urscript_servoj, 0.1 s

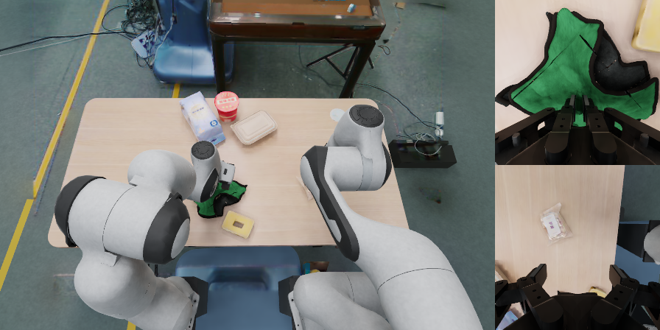R joints -1 -40 0 -153 -1 113 44, 335 -254 301, 0 -1 -100, -100 -2 0, 85. L joints -26 9 7 -153 -3 164 41, 403 118 46, 3 -1 -100, -98 22 -3, 10. Camera -1 7 1105, 42 -2 -91, -1 -100 2
servoj([-0.0119, -0.6934, 0.0063, -2.6731, -0.0121, 1.9799, 0.7704]) # right
rq_move(0) # right
servoj([-0.4544, 0.1522, 0.1254, -2.6725, -0.0505, 2.8594, 0.7223]) # left
rq_move(226) # left

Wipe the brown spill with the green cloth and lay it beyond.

servoj([-0.3947, 0.1482, 0.1448, -2.7243, -0.0734, 2.8686, 0.8220]) # left
rq_move(255) # left
